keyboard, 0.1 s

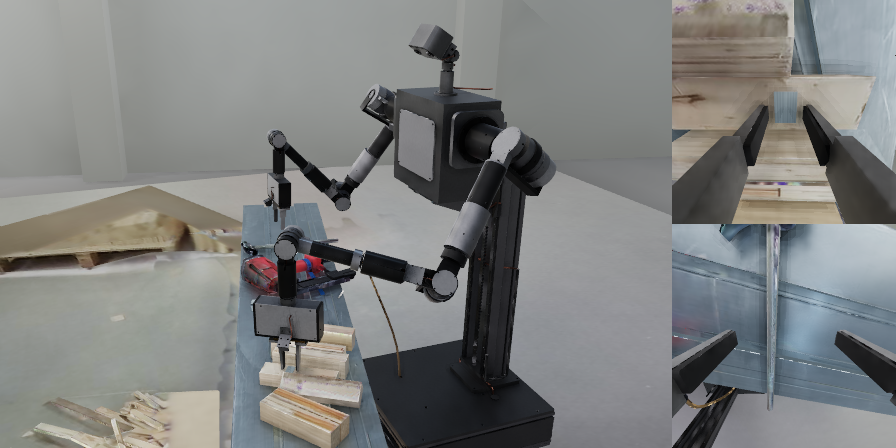R -201 779 2154, -2 100 -2, -35 1 94, 82. L -106 824 1303, 1 100 0, -97 1 22, 29. Camera 872, 0 34 94, 100 0 0

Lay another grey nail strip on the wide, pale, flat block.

R> x1 L> a1 r9 w1 x2
